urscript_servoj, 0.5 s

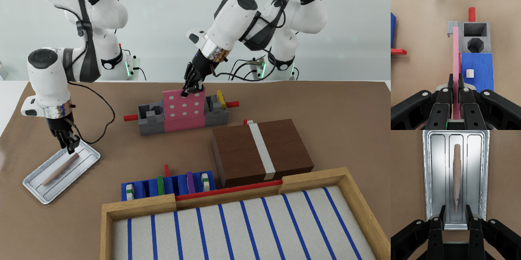R joints -10 2 7 -135 -13 146 46, 544 -442 84, 16 -14 -98, -61 -79 1, 35. L joints -30 -6 -19 -130 -32 146 58, 404 -43 206, 10 -49 -87, -98 -18 -1, 8. Camera 1060 -13 860, -60 1 -80, 1 100 0
servoj([-0.1719, 0.0277, 0.1239, -2.3569, -0.2277, 2.5565, 0.8103]) # right
rq_move(153) # right
servoj([-0.5158, -0.1119, -0.3314, -2.2647, -0.5604, 2.5539, 1.0156]) # left
rq_move(232) # left

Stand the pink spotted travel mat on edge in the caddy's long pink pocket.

servoj([-0.1727, -0.0016, 0.1264, -2.3817, -0.2104, 2.5568, 0.7996]) # right
rq_move(154) # right
servoj([-0.5194, -0.1104, -0.3260, -2.3075, -0.5916, 2.5824, 1.0610]) # left
rq_move(255) # left
